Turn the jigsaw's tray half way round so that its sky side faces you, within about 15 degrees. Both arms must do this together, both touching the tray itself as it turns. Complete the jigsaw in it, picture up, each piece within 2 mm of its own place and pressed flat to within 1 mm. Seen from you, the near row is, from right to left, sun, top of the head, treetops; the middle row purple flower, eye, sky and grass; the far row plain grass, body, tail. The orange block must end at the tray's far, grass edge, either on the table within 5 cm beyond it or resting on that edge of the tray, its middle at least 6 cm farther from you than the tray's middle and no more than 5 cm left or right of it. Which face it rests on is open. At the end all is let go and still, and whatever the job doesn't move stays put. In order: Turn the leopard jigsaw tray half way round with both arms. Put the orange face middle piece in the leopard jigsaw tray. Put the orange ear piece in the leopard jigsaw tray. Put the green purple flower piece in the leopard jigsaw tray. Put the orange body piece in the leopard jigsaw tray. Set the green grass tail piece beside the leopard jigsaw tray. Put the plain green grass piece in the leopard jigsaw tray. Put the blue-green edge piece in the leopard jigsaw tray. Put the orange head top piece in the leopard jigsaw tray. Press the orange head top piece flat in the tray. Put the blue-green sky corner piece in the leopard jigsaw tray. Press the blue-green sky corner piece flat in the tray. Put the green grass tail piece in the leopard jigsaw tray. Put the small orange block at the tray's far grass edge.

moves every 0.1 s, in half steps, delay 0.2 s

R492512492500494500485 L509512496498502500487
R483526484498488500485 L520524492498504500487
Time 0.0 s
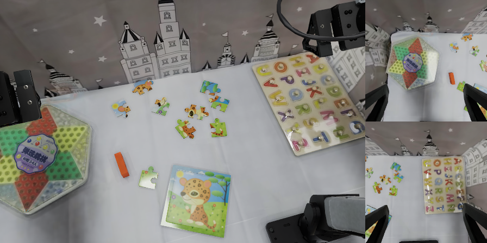C564 R564597342488588546597500524098 L430595306485587547597502526098

R461560463498470500477 L546554479494510499479
R438580447498454500484 L567572468494514499486
R421598433500440500477 L582586461494516499479
R412602435502432500484 L584592461494516499486
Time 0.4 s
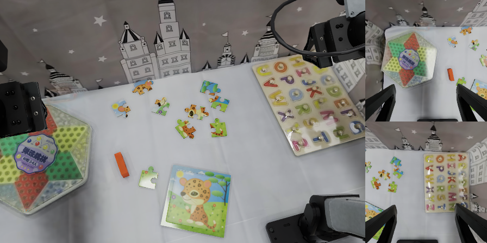C564 R562605338486590542595500531073 L435602304489590543598502521076

R409606437504430501477 L583596465494516499479
R407606438505430503484 L581598469494514499486
R407606438505430503480 L581598469494512501479
R407606440505432505487 L581598469494510501486
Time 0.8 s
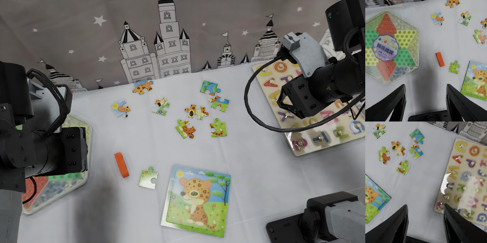C564 R550624325476592531580501560044 L451619295497593537600501507050

R407606440505432505493 L581600469494508501487
R407606440505432505500 L580600471496506499494
R410602443505436505500 L580600473496504499500
R411598448505438505500 L579600475496504499500
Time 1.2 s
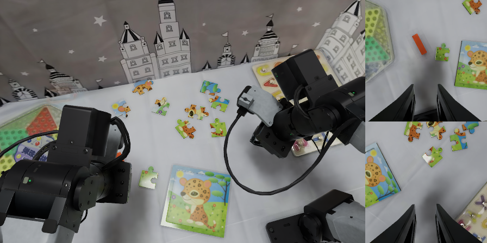C564 R537645312469593518553502585028 L467637288501596530600501492029

R427574461505454507500 L579596477496502499500
R440550474506466510500 L577596478496500499500
R459516493506480511500 L560572489498496498500
R473502500504488509500 L543548499503494497500
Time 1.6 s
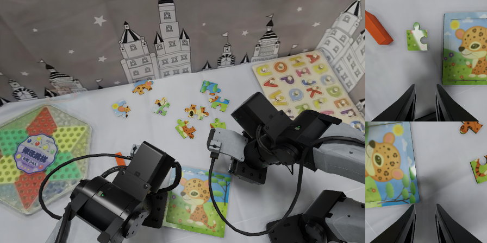C564 R528661303468594507527502596028 L479653281503597523598501481027

R486498499501494506500 L524520511507490495500
R492500492497494503500 L510508510507492497500
R494502489496496501500 L499504506504494501500
R496502489496496501500 L492504500502494502500
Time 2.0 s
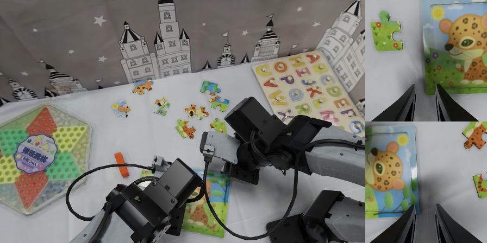C564 R523663304464593509521498598028 L488663279505598521598500479027

R496502489496496501500 L490504498499496504500
R498502491 L489506495499496506500
R499502494 L491504496
R501502496 L491504496
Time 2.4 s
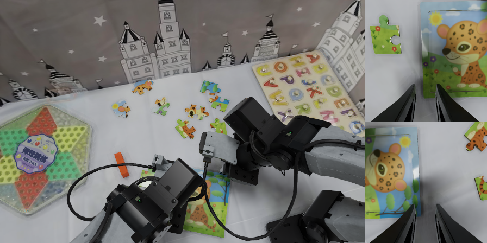C564 R523663303463592508520499598028 L489663280506597523598499480027

R503502497 L493504494
L495502495
L497502495
hold
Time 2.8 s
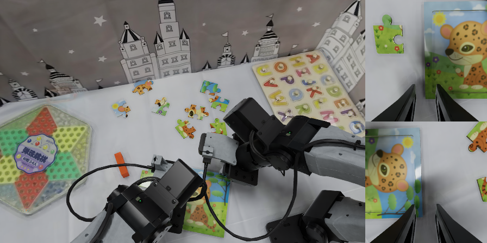C564 R522663303462592507519500598028 L488663280504597523598500482027

hold
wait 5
R499512496500500492500 L503512497509500498500
R496526491498500483500 L504524493517500496500
R496532491495502474500 L504528491524498493500
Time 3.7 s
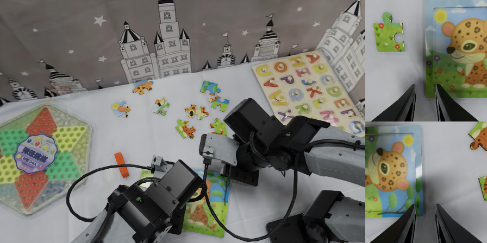C564 R522663302463593506519501598028 L488664279503597523598501481027

R497526497498506473500 L508516500531496490500
R494508511504508482500 L513502513527494490500
R490494518508510493500 L511498517519492490500
R493494521507510497500 L507502516510492494500
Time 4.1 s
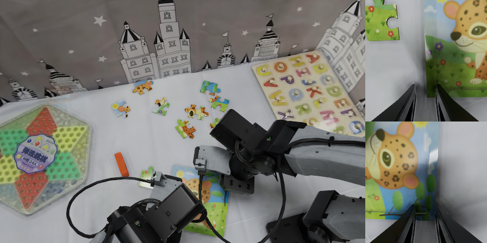C564 R523669297475597500515504599028 L487669275504595530598503478027

R494498519506508499500 L506504511507494495500
R494500517504506499500 L506504510507496495500
R494500517504506499500 L504504509505498495500
R492500517504506499500 L502504509
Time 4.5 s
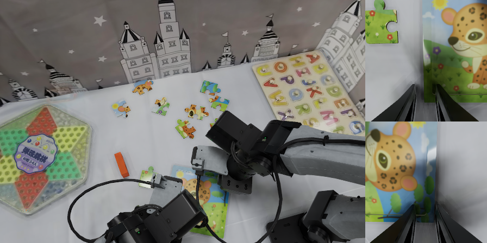C564 R523670298476597502516502599028 L488669276505594535598502481027

R492500517504506499500 L501504506
R492498517504506499500 L503504503
R494500517506506499500 L503504503
R494500517506506499500 L502504502
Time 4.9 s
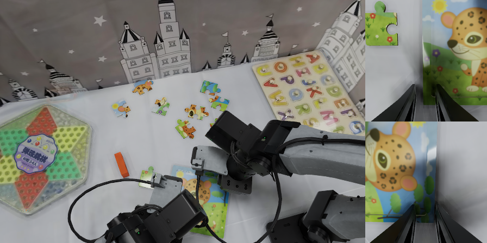C564 R523670298477597501516503599028 L488669276505593536598502481027

R494500517506506499500 L502504502
R492498517506506499488 L500504502500500500488
R493498515504504501488 L500504500500500500488
R495498515504504501478 L498502500500500500478
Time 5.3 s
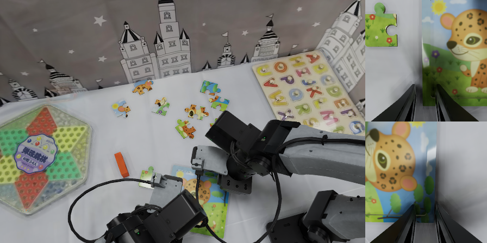C564 R523670298477597502517502599025 L488669277506593537598501481025

R496498509502502500484 L497502497500500502484
R497498505500502500492 L497502497498500502492
R497498505500502500492 L498502498498500502492
R499498506500502500492 L497502497498500502492
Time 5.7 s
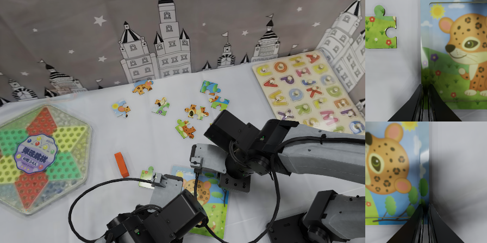C564 R522670299477597504518501598009 L489669277506593537598501482009

R499498504 L498502498
R499498504
R499498504
R499498504
R497498503
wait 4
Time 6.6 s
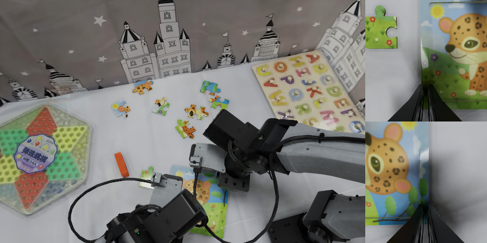C564 R522670300478597504518501598009 L488669277506593537598501482009

R498488500 L502488498
R498478500 L502478498
R498472500 L500474498
R498470502 L498472500
R503476495502510502492 L497478503500510500492
R508482490502518502492 L496484509500520500492
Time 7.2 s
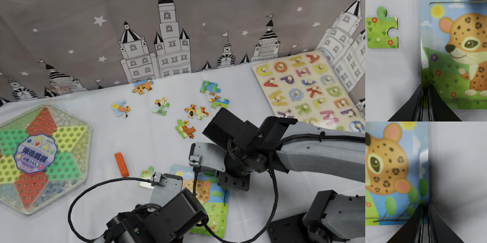C564 R522668300478598503518501598009 L488668277506593537598500482009

R516486481502534502492 L494490517500534500492
R523492470502544502492 L493494521500546500492
R525496460502554502492 L497496524500554500492
R528498455498558502492 L500498527500560500492
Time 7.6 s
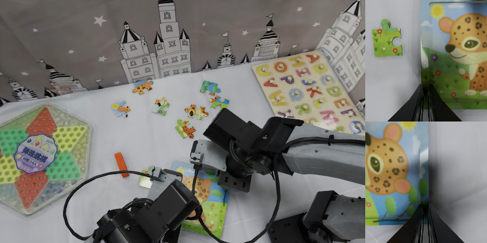C564 R523666299478597506527500596009 L487666280510593536596500473009

R527500453498562502492 L504500528502564500492
R527502453496564501492 L507498534502566500492
R525502452498566502492 L512494538504568501492
R520498455498568502492 L513490542508568500492
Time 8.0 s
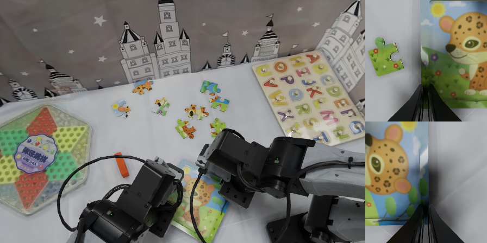C564 R525665293480597513551498586009 L486666283520593530586498449009

R516498456500568502492 L517488543510568500492
R513496460502568502492 L519486545513568499492
R508496463503570503492 L522484548513568499492
R506494464503570503492 L526484551515568497492
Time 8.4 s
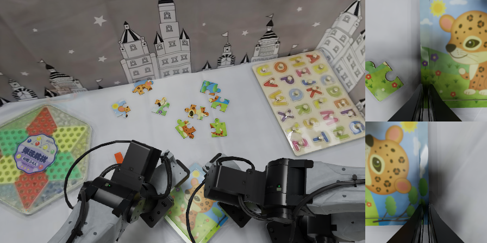C564 R527666284486598517574499567009 L487668287528594518567494426009

R501492467504570501492 L528482549515568497492
R499492469506568501492 L532480548515568495492
R494492470506568501492 L535480547514566493492
R494492470506568501492 L540480544514566493492
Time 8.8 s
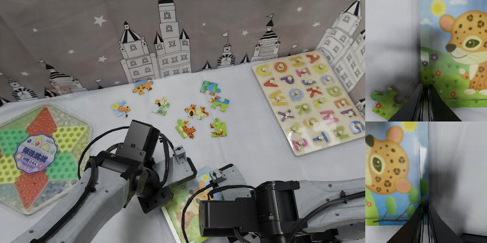C564 R527666277492598520591499541009 L489668291533594508541494409009

R495496476506558501492 L539484537512558492492
R498502483506550501492 L536490531510550490492
R504508493506536501492 L531496525510534490492
R506510499506524501492 L526498520510524490492
